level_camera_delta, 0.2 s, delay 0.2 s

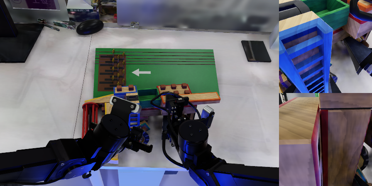R 104 588 369, -23 26 94, 2 97 -26, 79. L 9 590 302, 45 58 68, 88 -16 -45, 30. Camera 701, 4 82 57, 100 -4 0

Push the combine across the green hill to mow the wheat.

R500500500500500500460 L498501501502499502470
